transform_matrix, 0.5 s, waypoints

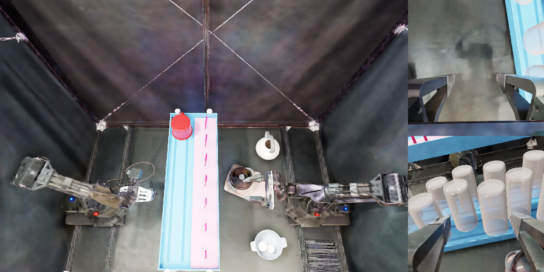R 29 -163 216, 7 99 -10, 99 -8 -13, 63. L 44 272 83, 36 -28 -89, -17 -96 23, 62. Camera -208 -7 1213, 43 2 -90, 1 -100 -1
right matrix: 0.140 0.988 0.068 0.029 0.094 -0.082 0.992 -0.163 0.986 -0.132 -0.105 0.216; gripper: 0.063
left matrix: 0.917 -0.172 0.359 0.044 -0.071 -0.958 -0.279 0.272 0.392 0.231 -0.890 0.083; gripper: 0.062

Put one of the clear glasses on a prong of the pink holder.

right matrix: 0.022 0.991 0.133 0.053 0.205 -0.134 0.969 -0.074 0.978 0.006 -0.206 0.165
